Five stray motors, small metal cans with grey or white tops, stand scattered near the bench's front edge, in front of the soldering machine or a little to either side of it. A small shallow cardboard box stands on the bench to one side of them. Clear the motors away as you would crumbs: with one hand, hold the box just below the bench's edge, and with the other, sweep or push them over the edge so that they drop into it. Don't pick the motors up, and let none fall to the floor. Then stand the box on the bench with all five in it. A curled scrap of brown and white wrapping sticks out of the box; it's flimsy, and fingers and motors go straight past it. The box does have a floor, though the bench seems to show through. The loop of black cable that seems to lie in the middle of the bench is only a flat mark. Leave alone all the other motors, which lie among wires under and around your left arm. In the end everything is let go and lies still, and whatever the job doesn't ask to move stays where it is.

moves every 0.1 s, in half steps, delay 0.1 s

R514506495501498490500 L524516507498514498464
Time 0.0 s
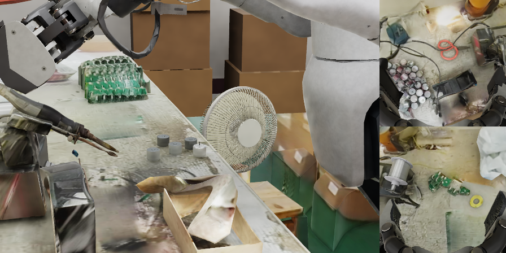C518 R434531498421557476471500596121e554527526 L453529382420560505503497600121e577522387

R528510491505496482500 L549534512498526496464
R523502489503496486500 L550536503496522496476
R523502489503498486500 L550536503496522496494
R529508488505496480500 L557538511496528496500
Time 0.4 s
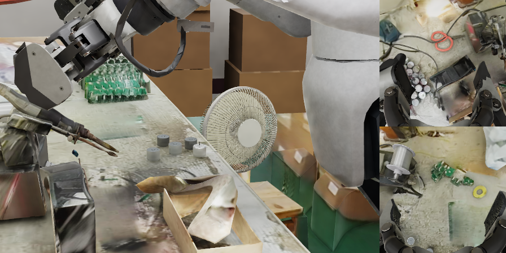C518 R439533496429566476469501595121e552527526 L461534385422561516519498598086e585520383

R521504489503496484500e477496519 L548534504496522496500
R522502491503496486500e475494527 L548534504496522496500
R530508492507496480500 L555538509496528496500
R522504491505496486500 L546536504498522494500
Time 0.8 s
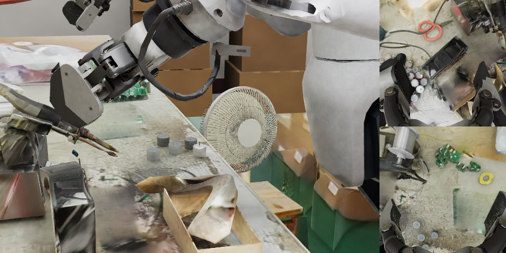C518 R446536494441578477467503594121e547525532 L472542388429563531540501591085e594516377

R519504489503496486500 L546534504498522494500
R529510488505496480500e425424672 L555538509496530496500
R521510511513494485500e439432629 L544534504496522494500
R519508513513494485500 L544534504496520494500
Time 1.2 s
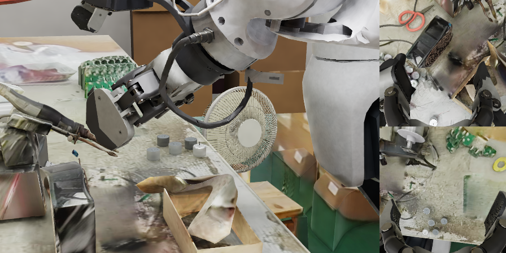C518 R451537491451583476466507594121e538519547 L480547390436565541554501584085e600512371

R528512497509496480500 L555536511496530496500e523460441
R518508503509496488500 L546534504498522496500e519456435
R518506503509496486500e452440543 L548536506496524494500
R530510494507496478500e444432541 L559540511496530494500
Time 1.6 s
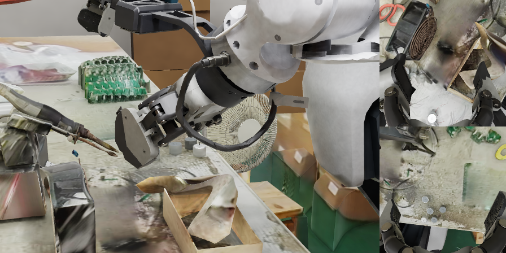C518 R456539489462590478464507593121e528507559 L489553392445567550568502573085e603505362

R514504503507496488500 L544534508496522494500e503460448
R514504501507496488500 L544534506496522496500e497454438
R530510492505496480500e457450514 L561540511496532496500
R520506499505498486500 L550536507496524494500
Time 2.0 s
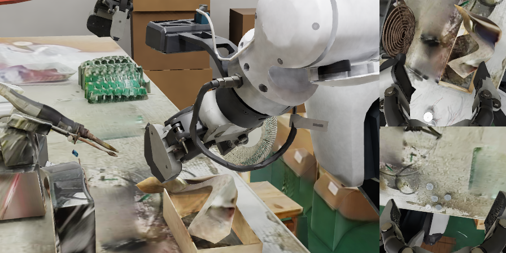C518 R463541487478596480462510592121e519497564 L500561395459569559583502556085e603498352

R514504501507498486500 L544532508496522494500e486464455
R524508495505498482500 L549532510498526496500e479456445
R518506495505498486500 L552536505496524494500
R508504500504498492500 L530522502498512496500
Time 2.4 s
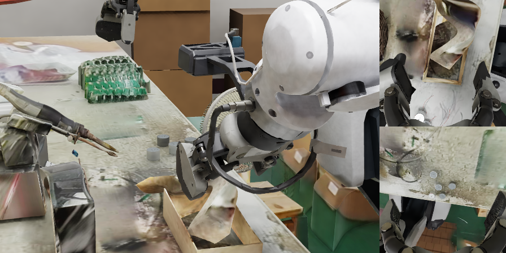C518 R467542486489598483462511592121e513491564 L509567396470572563591501542085e600491344

R508502500504498494500 L522516505498510498500e480470465
R512504497502498492500e484476503 L524518505498512498500e472462455
R510504497502498492500e484474503 L528518503496514496500
R504502504504500494500 L520514501498510498500
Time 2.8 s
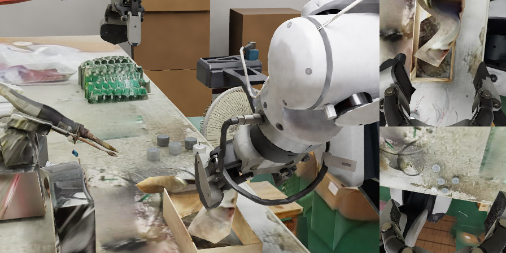C518 R470543485495599484460512591121e510487564 L514570398476573564594500535085e597487339

R504502502 L514510501500508500500e477476475
R508502498502500496500 L514510499498508498500e470472469
R510502495e486478501 L516510499498508498500
R506502496500498496500e484470503 L512510501498506500500
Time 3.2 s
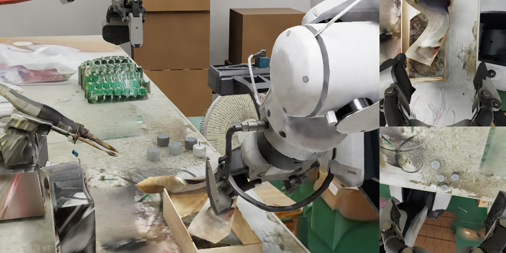C518 R472544485498599485461513591121e508485564 L517571398480573566595499530085e593483335

R502502504502500496500 L510510499498506500500e481486485
L506506500e477482481
L504504498
Re494488500
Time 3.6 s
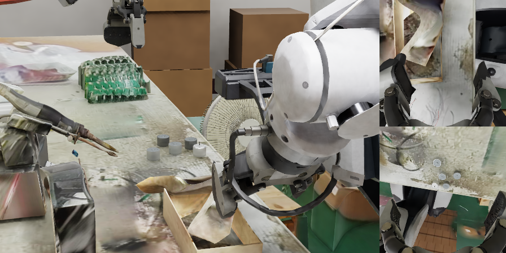C518 R472544485499599486461513591121e506482564 L518573399481573566596500527085e591481333

Re494488500
R498498502
hold
hold
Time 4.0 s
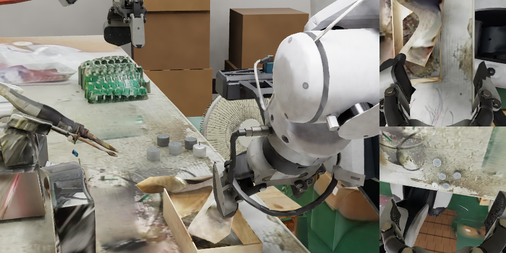C518 R472544485499599486461513591121e506481564 L518573399482573566596500527085e591481333

hold
hold
hold
hold
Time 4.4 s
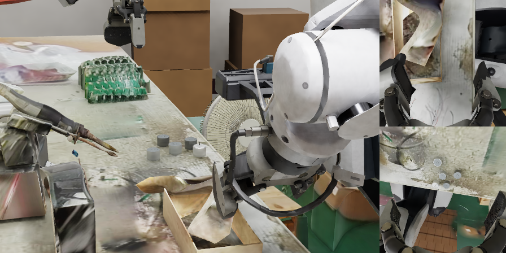C518 R472544485500599486461513591121e506481564 L518573399482573566596500527085e590482334

L497522510500500500460
L493546520500500500460
L494558530502500498462
L492556532502498500481
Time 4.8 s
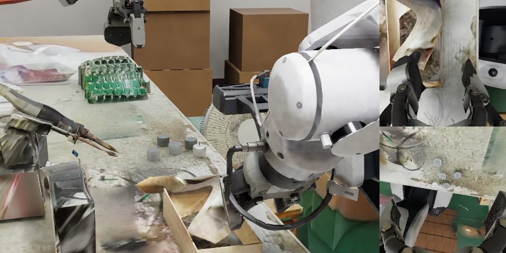C518 R472544485500599486461513591121e506481564 L518581401482574565596499527042e590487336

L493532522500498500492e482522507
L499518510500500500484e480504495
L500518498500502500485
L502514500500500500471
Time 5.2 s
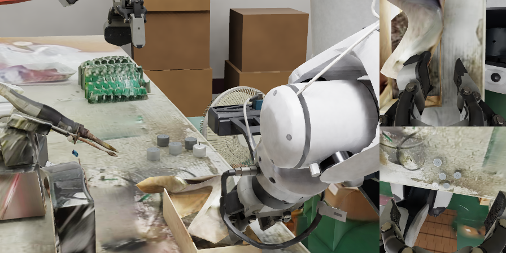C518 R472544485500599486461513591121e506481564 L517586404481574565596500528021e587492338

L500504502500500500479
L500500504500500500491
hold
hold
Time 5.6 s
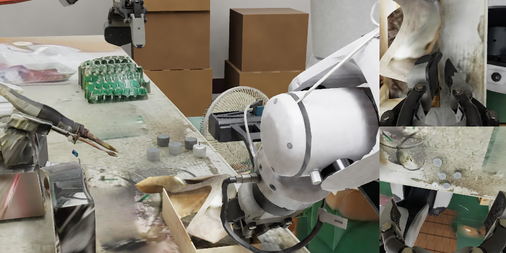C518 R472544485500599486461513591121e506481564 L517587404481574565596500528003e587491338

hold
L500484502
L500470502
L498448502
L500436500e494450468
L498456500e493464476
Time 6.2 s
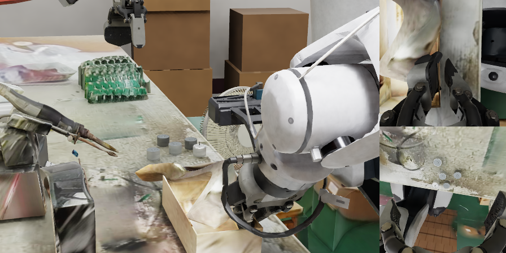C518 R472544485500599486461513591121e506481564 L517580404481574565596499529003e588489336

L502486500
L502498502
L500496502
L500496502
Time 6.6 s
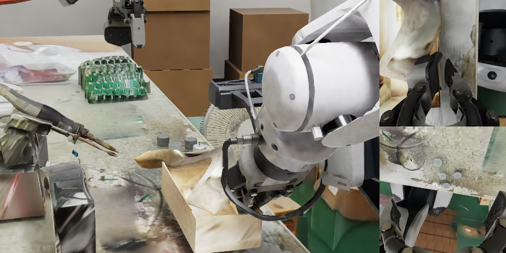C518 R472544485500599486461513591121e506481564 L517577404481574565596500528003e587485334

L500496502
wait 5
R502510500496508498460 L528500509502502498498
R504520498490518495460 L559500515
R506526500488522493460 L573502516502502496498
